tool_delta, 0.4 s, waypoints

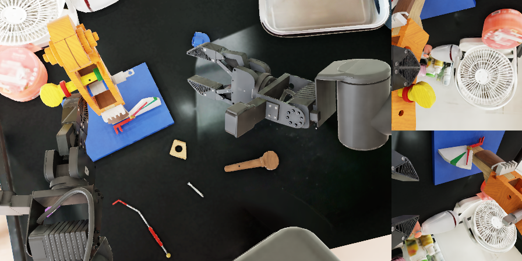R -4 820 284, -77 47 43, -2 -69 72, 54. L -203 730 185, -6 34 94, -15 -93 33, 1. Camera 928, 0 98 18, 100 0 0

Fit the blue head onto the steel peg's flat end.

R453513504521496524502 L500500500500500500501
